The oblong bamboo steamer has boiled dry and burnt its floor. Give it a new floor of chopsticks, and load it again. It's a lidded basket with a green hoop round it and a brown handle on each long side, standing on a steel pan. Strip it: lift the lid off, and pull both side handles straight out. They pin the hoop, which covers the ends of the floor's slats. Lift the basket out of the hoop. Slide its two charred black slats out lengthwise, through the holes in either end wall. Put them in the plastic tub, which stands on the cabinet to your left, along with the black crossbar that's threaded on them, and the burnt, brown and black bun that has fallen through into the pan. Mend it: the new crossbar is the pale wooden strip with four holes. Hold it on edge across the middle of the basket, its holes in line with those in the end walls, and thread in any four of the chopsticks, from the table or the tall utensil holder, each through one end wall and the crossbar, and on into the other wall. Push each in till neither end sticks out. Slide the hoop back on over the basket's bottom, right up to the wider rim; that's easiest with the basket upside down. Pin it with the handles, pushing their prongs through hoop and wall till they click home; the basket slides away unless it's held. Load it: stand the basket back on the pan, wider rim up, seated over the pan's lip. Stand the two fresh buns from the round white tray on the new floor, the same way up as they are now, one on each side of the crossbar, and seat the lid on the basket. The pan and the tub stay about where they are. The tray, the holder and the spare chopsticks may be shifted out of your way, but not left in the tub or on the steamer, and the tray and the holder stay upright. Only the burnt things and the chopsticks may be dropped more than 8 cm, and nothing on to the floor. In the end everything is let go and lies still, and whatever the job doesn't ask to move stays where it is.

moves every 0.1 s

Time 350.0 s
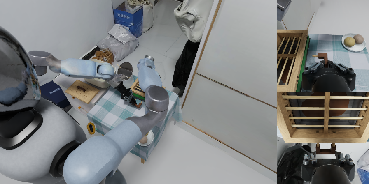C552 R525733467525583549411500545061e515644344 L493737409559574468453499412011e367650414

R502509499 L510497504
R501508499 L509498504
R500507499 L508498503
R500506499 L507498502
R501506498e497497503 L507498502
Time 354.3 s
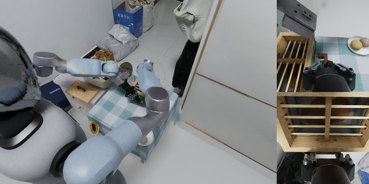C552 R524738464525583549411500545061e516644344 L500736413559574468453499411011e373651414

R500497500 L501496501
R500495500 L500495501
R500494500 L500494500
R500493500 L500494500
R500495500 L501495501
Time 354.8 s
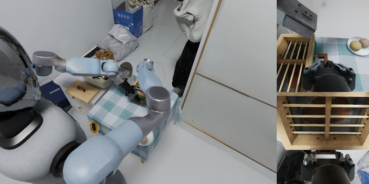C552 R524736464525583549411500545061e517643343 L500734413559574468453500412011e373650414

R499498500 L501497501
L501499502
L501499502
R499500498 L502499504
R498501496 L503500505
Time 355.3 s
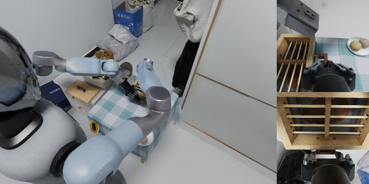C552 R524736464525583549411501545061e517643343 L500734414559574468453499412011e373650414

R497501495 L504500506
R497501495 L504500505
R496502496e501497500 L503499506
R496502496e501497500 L503499507
R496501497 L503499508
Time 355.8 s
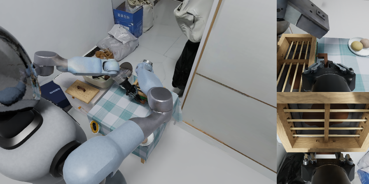C552 R523736462525583549411500545061e519642342 L501734415559574468453499412011e375650414

R497501497 L503499508
R497502497 L503499508
R496503496 L503498509
R497503497 L502498507
R498502498 L501498504
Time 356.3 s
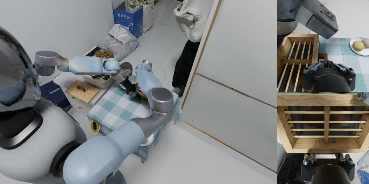C552 R522736461525583550411500545061e520642341 L501734417559574468453499412011e376650414

R500502498 L501499503
R501501499 L501499501
hold
hold
hold
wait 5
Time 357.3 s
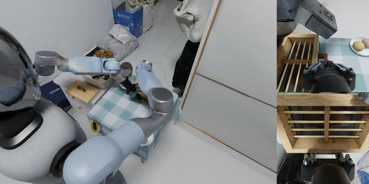C552 R522736461525583549411500545061e520642341 L502734417559574468453499412011e376650414

R500500501499500500514 L500500500
R501500502499500500506 L500500499500499500490
R501499502
R499499502 L500501498
L500501498
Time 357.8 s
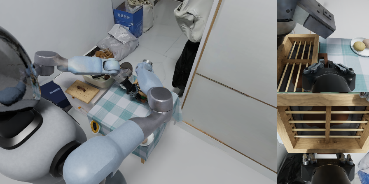C552 R523736461525584548411501545067e519642342 L502734417560574469454500411011e375650414

L500501498
L500501498
L500501498
L500501498
L500501498
hold
hold
hold
L500500499500500500514
L500500499500500500511
L500500499500500500508
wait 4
R500485500 L499488500
